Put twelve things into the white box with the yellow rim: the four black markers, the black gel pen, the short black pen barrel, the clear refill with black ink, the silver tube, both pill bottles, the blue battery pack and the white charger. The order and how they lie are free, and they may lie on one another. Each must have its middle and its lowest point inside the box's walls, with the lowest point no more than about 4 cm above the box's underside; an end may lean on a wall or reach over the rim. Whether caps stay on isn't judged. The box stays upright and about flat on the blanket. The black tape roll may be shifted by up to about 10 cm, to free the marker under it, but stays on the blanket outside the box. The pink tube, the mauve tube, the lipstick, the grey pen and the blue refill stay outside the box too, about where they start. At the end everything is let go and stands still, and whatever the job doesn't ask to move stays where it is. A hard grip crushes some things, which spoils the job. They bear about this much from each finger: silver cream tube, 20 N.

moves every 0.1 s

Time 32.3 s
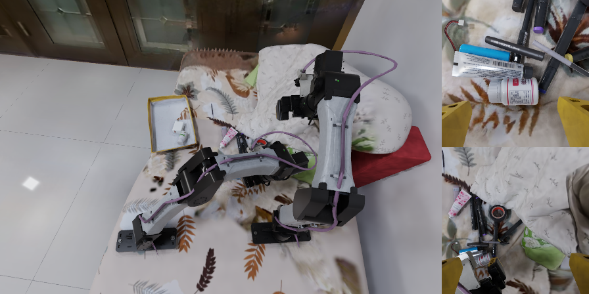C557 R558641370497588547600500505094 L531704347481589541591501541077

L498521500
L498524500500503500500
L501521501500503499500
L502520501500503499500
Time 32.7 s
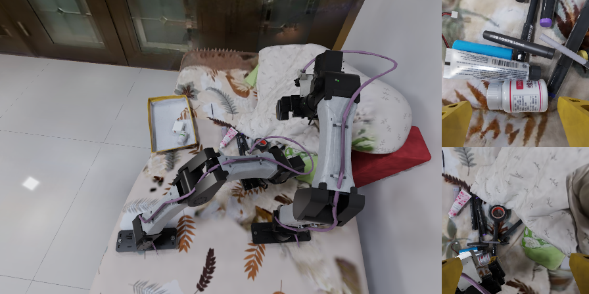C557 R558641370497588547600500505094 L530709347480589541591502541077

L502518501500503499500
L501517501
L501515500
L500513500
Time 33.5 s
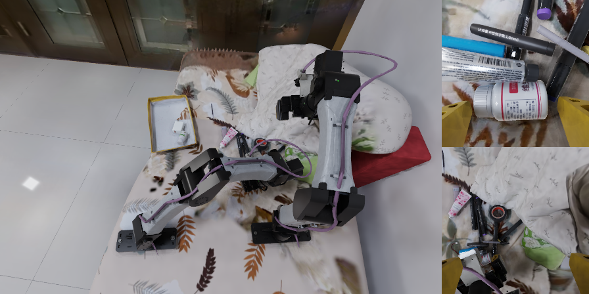C557 R558641370497588547600500505094 L531714347482589541592500540077

L498506499
L497506499
L497506499
L497506499
L497506499
L497506499
L498505499
L500502500
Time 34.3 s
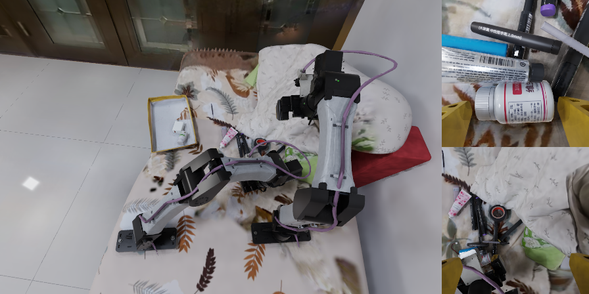C557 R558641370497588547600500505094 L530715347482589541592501539077

hold
hold
L500501500500500500495
L500501500500500500495
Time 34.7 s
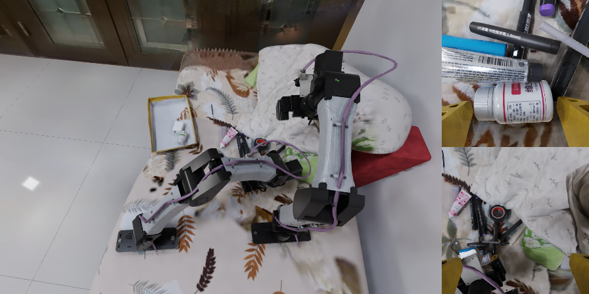C557 R558641370497588547600500505094 L530715347482589541592501538074

L500501500500500500491
L500501500500500500491
L500501500500500500491
L499501500500500500491
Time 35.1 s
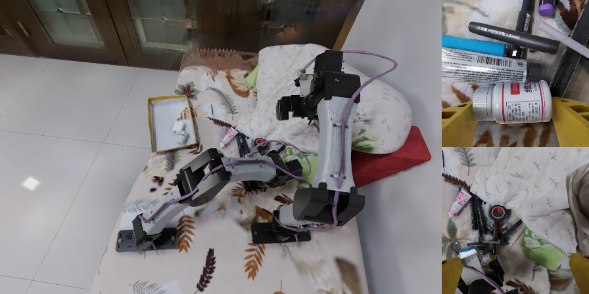C557 R558641370497588547600500505094 L531715347482589541592501538061

L499501499500500500491
L499500500500500500491
L499500500500500500491
L499500500500500500495
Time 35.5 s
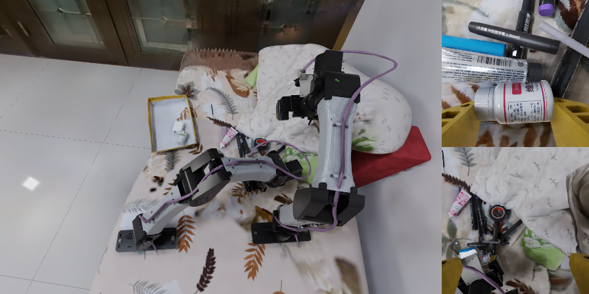C557 R558641370497588547600500505094 L531715347482589542592501538058

L499500500500500500495
L499500499500500500495
L499500500500500500506
hold
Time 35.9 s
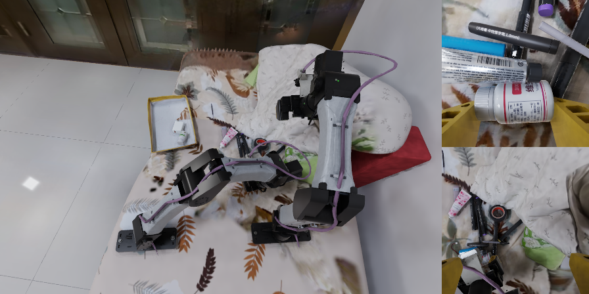C557 R558641370497588547600500505094 L531715347482589542593501538058

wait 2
L498492494
L496484489
L494466487
L492448486
L477442506499500498500
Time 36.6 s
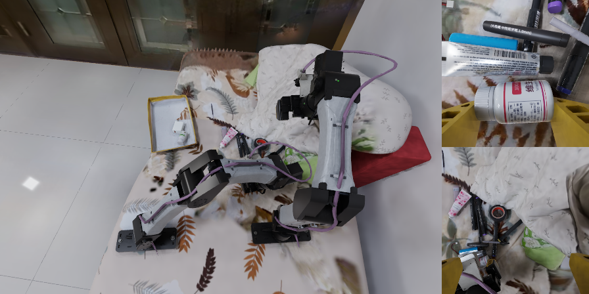C557 R558641370497588547600500505094 L528712344479588542593505536058

L465442528500500495500
L451455546500502495500
L442472558500502497500
L446485560500505497500
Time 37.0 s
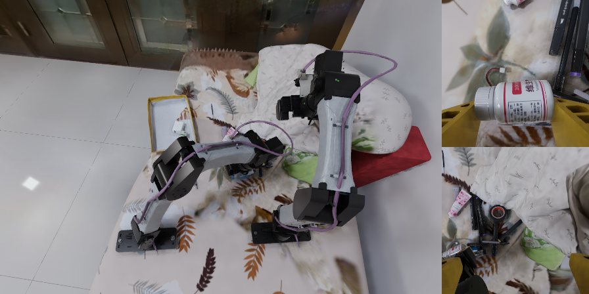C557 R558641370497588547600500505094 L510701359478589541592505539058

L454489558500508495500
L459486558501509494500
L460482561503510493500
L460480563504510492500
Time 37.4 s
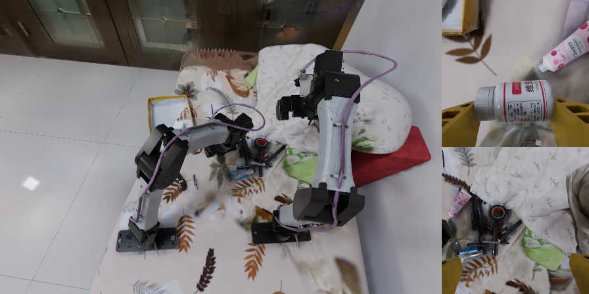C557 R558641370497588547600500505094 L494703375477590538592508537058

L458481563504510493500
L458481563504510493500
L459480564505511494500
L462480566505511494500
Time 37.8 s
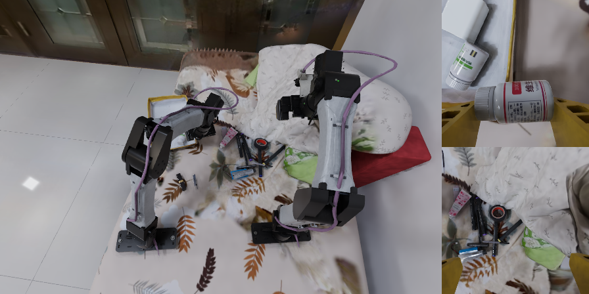C557 R558641370497588547600500505094 L473702395480591538594506534058

L465483568505511494500
L466489564504510495500
L466491560504510496500
L468490555504509496500
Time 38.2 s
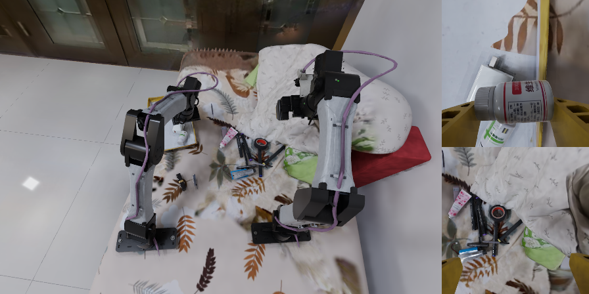C557 R558641370497588547600500505094 L458702413484591539595505529058

L470488553504509496500
L472487549504508496500
L473488545503507496500
L476492539502507496500
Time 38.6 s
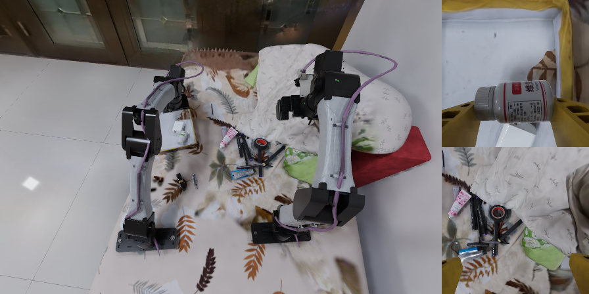C557 R558641370497588547600500505094 L448701427486590541597503526058

L478496536502506496500
L483504529502506497500
L488510524502505497500
L494514518502504497500
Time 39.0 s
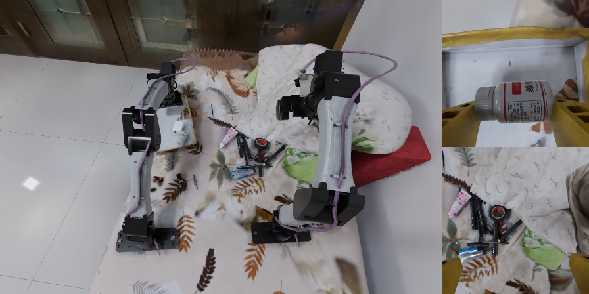C557 R558641370497588547600500505094 L439706436487591540597504523058

L499513516503504496500
L502509516505503496500
L503504517507502496500
L502501517507501496500
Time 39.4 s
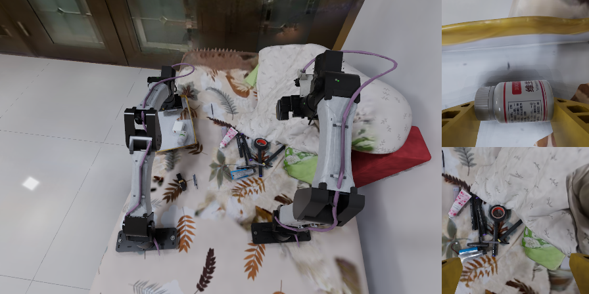C557 R558641370497588547600500505094 L439712436488592538598504521058

L502502515506501497500
L502501513505501497500
L502498512505501497500
L502495512506501497500
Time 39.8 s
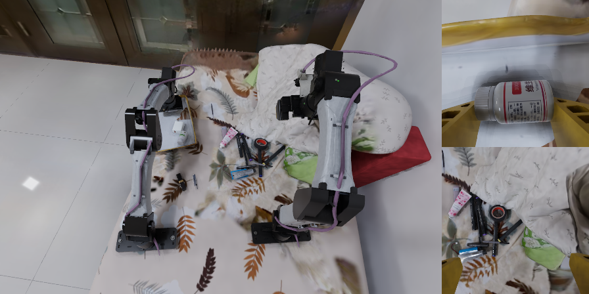C557 R558641370497588547600500505094 L439713437488592539598504520058

L502495512506501497500
L502495512505501497500
L502495510505500497500
L501496510505500496500
L501496510505500496500
L502495510505500496500
L502495510505500497500
L502496509504500496500
L501495509504500496500
L501496509504500497500
L502496509504500497500
L502495509504500497500
L501495509504500497500
L501496509504500496500
L502495509504500496500
L502495509504500497500
L502495509504500497500
L502495509504500496500
L502496509504500496500
L501495509505500497500
L502495509504500497500
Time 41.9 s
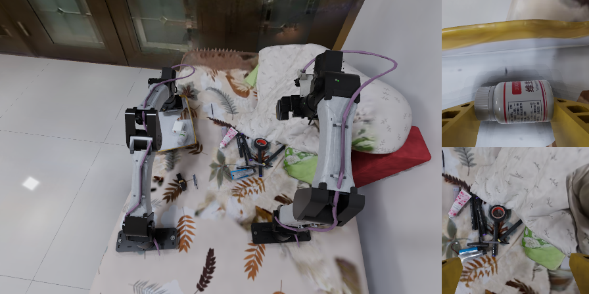C557 R558641370497588547600500505094 L439713438489591540598504520058

L502496509504500496500
L502495509504500496514
L502495509504500497513
L502495509504500497508
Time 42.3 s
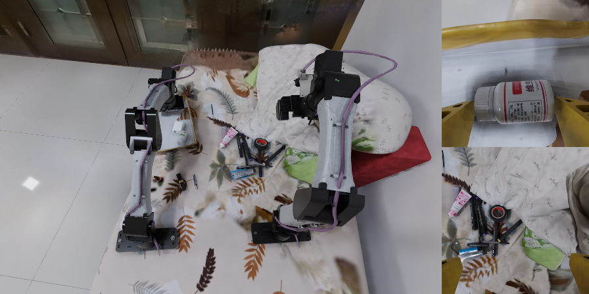C557 R558641370497588547600500505094 L439713438489591540598504520070

L501495509504500497500
L501495509504500497500
L501495509504500497500
L503482506504500497500
L504470503504500497500
L514457490504508496500
L524445479505516496500
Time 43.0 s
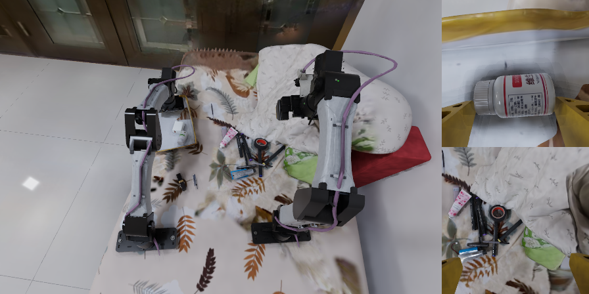C557 R558641370497588547600500505094 L439713434490593536598504518070

L541444462506526496500
L554445458510532496500
L567455457512536495495
L572466458512538495495
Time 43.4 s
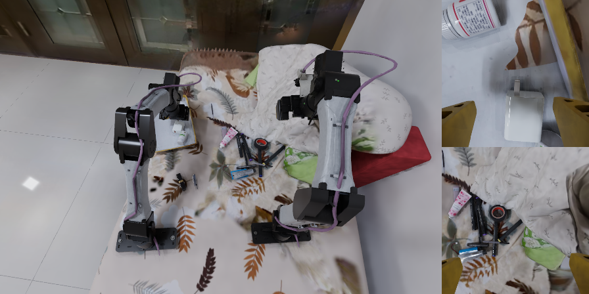C557 R558641370497588547600500505094 L449705417499594535600503494069

L570472458511537494491
L567474457510537494493
L566472457510536494491
L567471455510537493493
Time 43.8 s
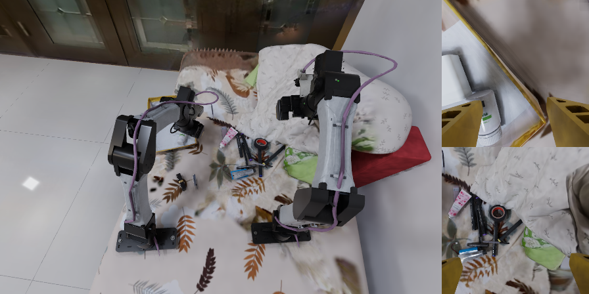C557 R558641370497588547600500505094 L470705395515594531589501455056

L568473452509537493491
L567475449508536492493
L567477448507536492495
L566478446506536492500
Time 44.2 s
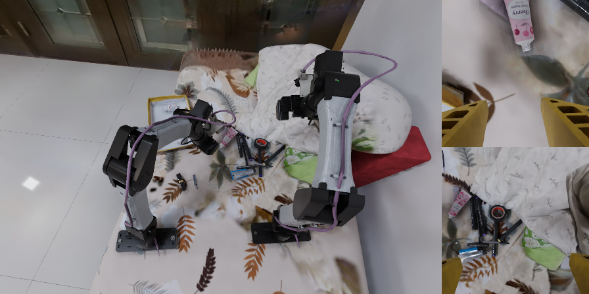C557 R558641370497588547600500505094 L488703376528593524567499426047

L563479448505534492500
L561480448505533492500
L554482454504529492500
L549485457503526492500
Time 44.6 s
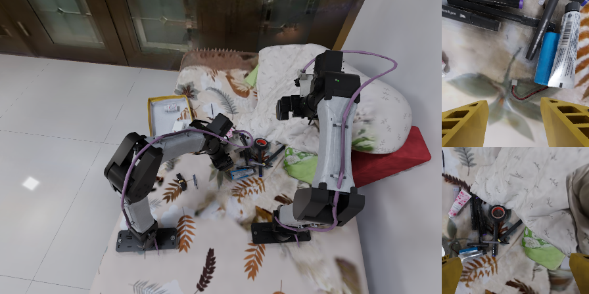C557 R558641370497588547600500505094 L503703361534593515542499409047

L541488466503520492500
L535492471503516492500
L524490483502511493500
L517488492502506493500
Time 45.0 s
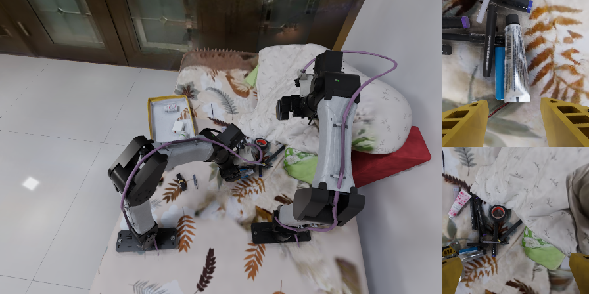C557 R558641370497588547600500505094 L512704350537592508524499403047

L512486499502503493500
L511486501502502493500
L510486501502502493500
L510486501502502493500
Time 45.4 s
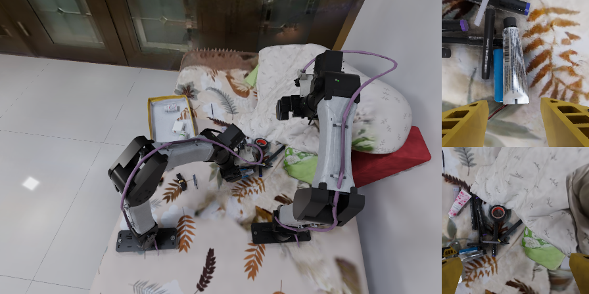C557 R558641370497588547600500505094 L512704350538592509524499403047

L510486500501502493500
L510487500501502493500
L510487500501502493500
L510487499501502493500
L510487499501502493500
L509487499501502494500
L509487499501502494500
L509487499501502494500
L509487500501502494500
L509487500501502494500
L508487500501501494500
L508487500501501494500
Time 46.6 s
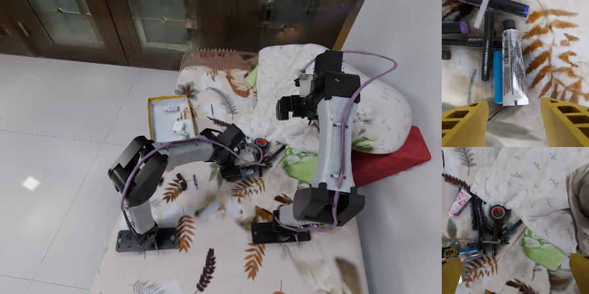C557 R558641370497588547600500505094 L513704350538592508523499403047

L508487501501501494500
L508487501501501494500
L508487500501501494500
L508487500502501494500
L508487501502501494500
L507488501502501495500
L507488500501501495500
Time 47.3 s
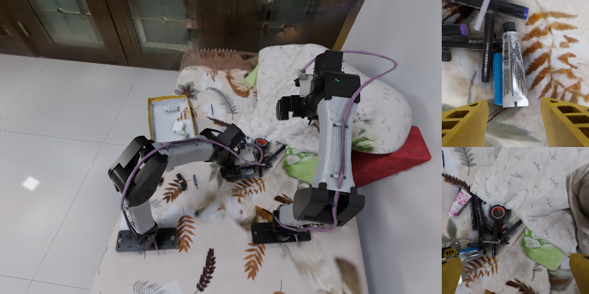C557 R558641370497588547600500505094 L513704350539592508523499403047

L507488500501501495500
L505496500501500495500
L504504500501500495500
L503510500501499495500
L504512501501499495500
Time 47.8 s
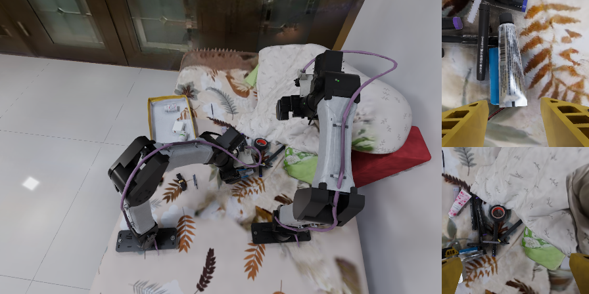C557 R558641370497588547600500505094 L512707349539592508523499403047

L507511502501499495500
L508511504501499495500
L508511503501499496500
L507510502500499496500
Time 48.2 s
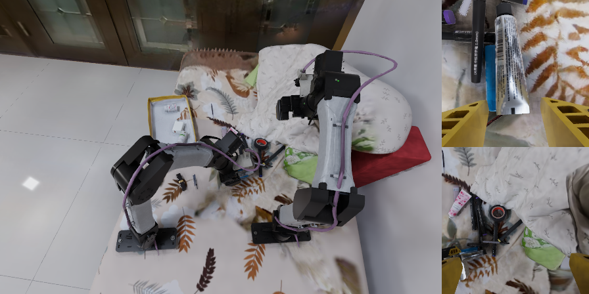C557 R558641370497588547600500505094 L512712349540591509523500403047

L506507502500499496500
L506505503500499496500
L506503502500499496500
L506501502500499497500
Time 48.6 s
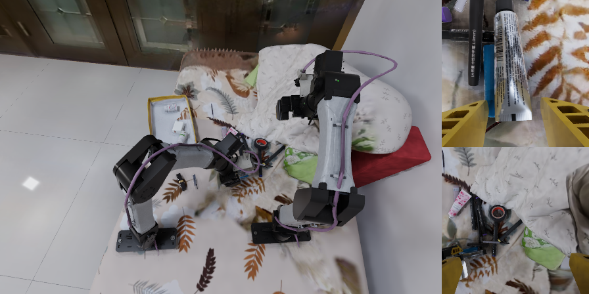C557 R558641370497588547600500505094 L512714349541591510523500403047

L505499501500499497500
L505499501499499497500
L505499500
L504499500
L504499500
L504499500
L504499500
L504499500
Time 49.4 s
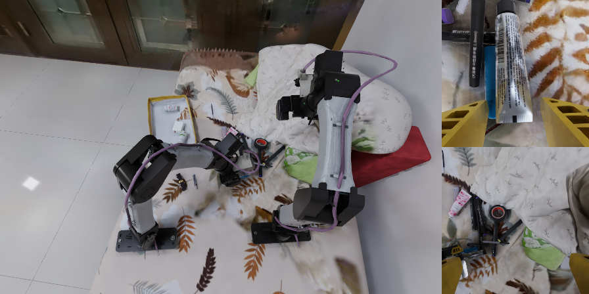C557 R558641370497588547600500505094 L513714349541590510523500403046

L504499500
L503500500
L502500500
hold
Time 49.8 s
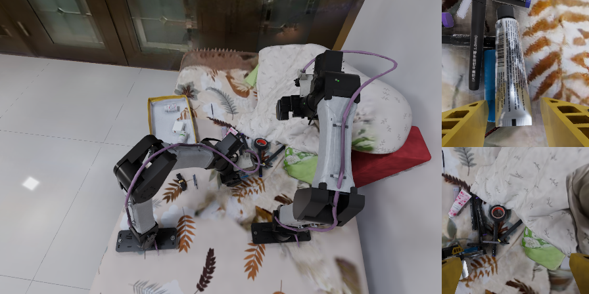C557 R558641370497588547600500505094 L514714349543590510524499403046

hold
L501500500500500500495
L501500500500500500495
L501500500500500500495
L501500500500500500495
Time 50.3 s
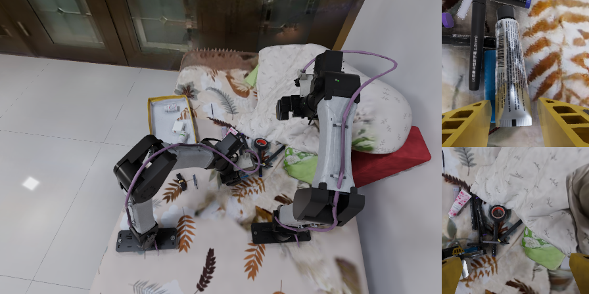C557 R558641370497588547600500505094 L514714350543590510524499403040

L500500500500500500495
L500500499500500500495
L500500499500501500495
L500500499500501500495
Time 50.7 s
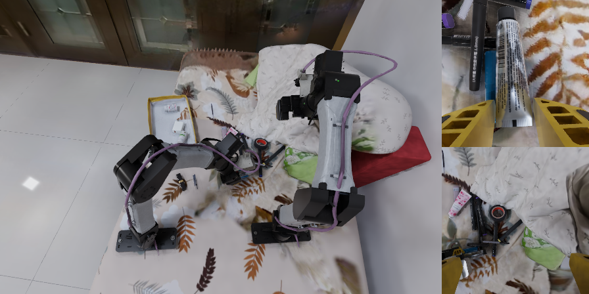C557 R558641370497588547600500505094 L514713350543590510524499403033

L500500499500501500495
L500500499500501500495
L500500499500501500495
hold
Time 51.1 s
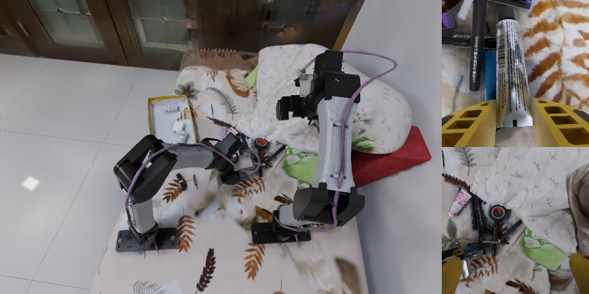C557 R558641370497588547600500505094 L514713350543590510524499403030

hold
L500500499500500500508
hold
hold
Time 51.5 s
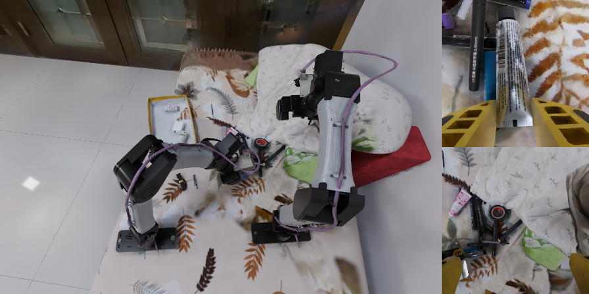C557 R558641370497588547600500505094 L514713349543590510524499403030

hold
L499490500
L499479500
L495462506500496500500
L491445511500493500500
L476445533502484498500
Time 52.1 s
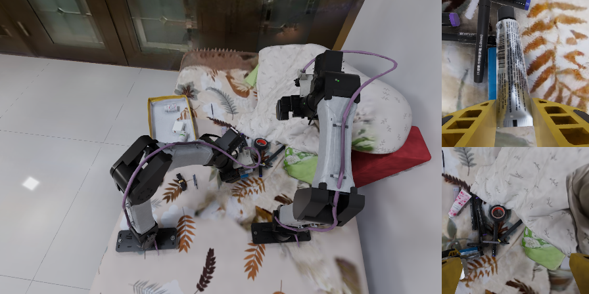C557 R558641370497588547600500505094 L512707351542590509527498404030

L460455551503476498500
L445475560501470500500
L440486562500469502500
L443488564501469501500
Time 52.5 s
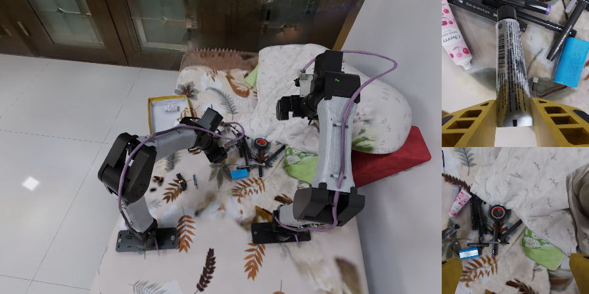C557 R558641370497588547600500505094 L496700369538590521554497416030

L445490567502469501500
L445493566501469502500
L445494565501469502500
L447493562501470502500
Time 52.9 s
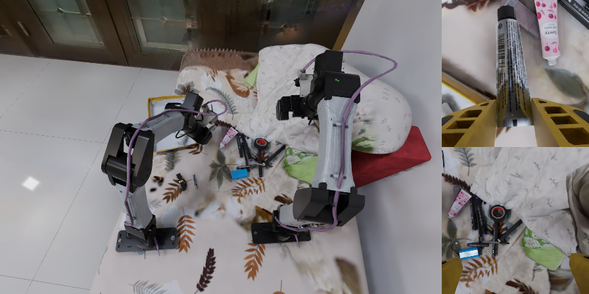C557 R558641370497588547600500505094 L479700390529590532577497437030

L448493559502471502500
L451493555501473502500
L453493552501474502500
L455493548501475502500
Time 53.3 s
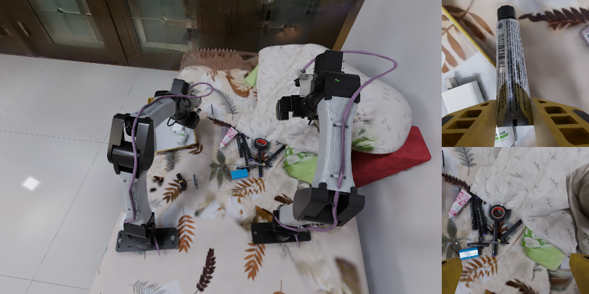C557 R558641370497588547600500505094 L467700406521590538590498456030

L457494544501476502500
L461499538500478502500
L464505536500479502500
L472514527499481502500
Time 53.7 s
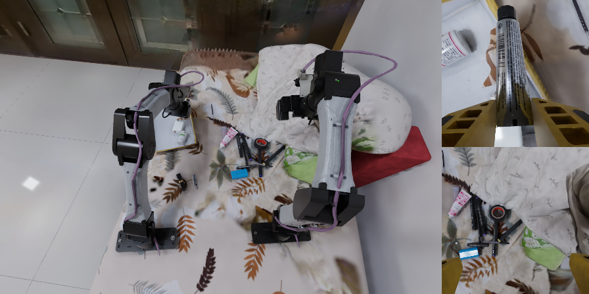C557 R558641370497588547600500505094 L456702420512590542597497478030

L478522521499482503500
L485523513500485503500
L490521513502488503500
L492514514504492502500
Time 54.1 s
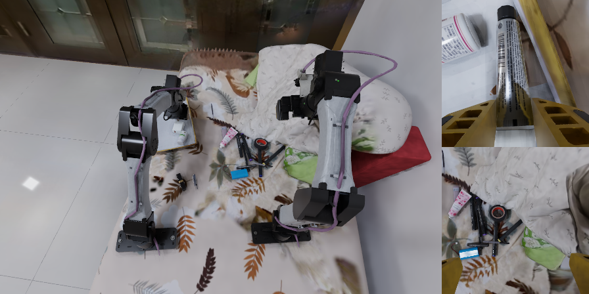C557 R558641370497588547600500505094 L453711423507592540599497489030

L493514512504494502500
L494513509503496502500
L494513507502496503500
L494508506502497503500
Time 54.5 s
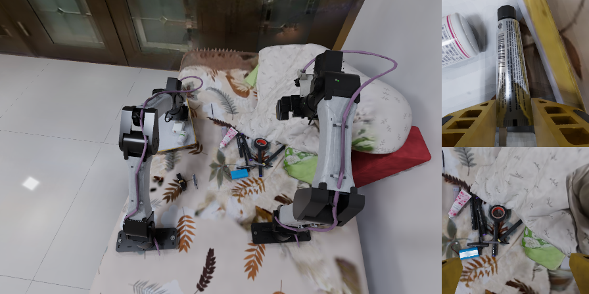C557 R558641370497588547600500505094 L453714424507591541600497491030

L494504505502497503500
L494501504502497503500
L494501504502497503500
L494501504501497503500
